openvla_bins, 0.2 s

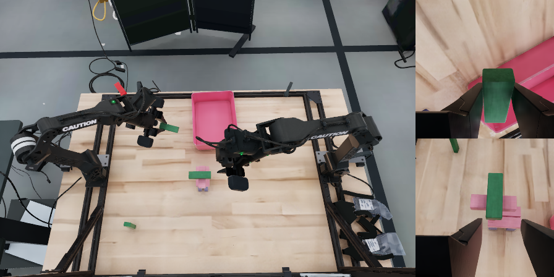R 40 84 815, -60 37 71, -4 -90 43, 33. L -170 -47 1024, 49 17 85, 26 -96 5, 23. Camera 1036, -1 -42 -91

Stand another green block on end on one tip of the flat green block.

152 124 129 126 106 134 103 133 138 109 165 150 177 39
